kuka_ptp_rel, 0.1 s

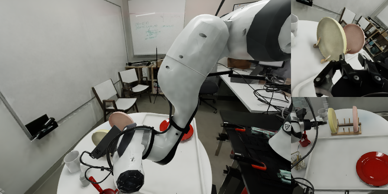R joints 19 60 2 -88 -91 119 -72, 718 76 203, 55 -71 -43, -49 -70 52, 45. Camera 424 460 670, 30 -84 -44, -95 -30 -7

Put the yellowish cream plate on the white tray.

PTP_REL {A1 0.16, A2 0.09, A3 -0.24, A4 0.09, A5 0.00, A6 0.09, A7 0.20}
GRIP(44.5)
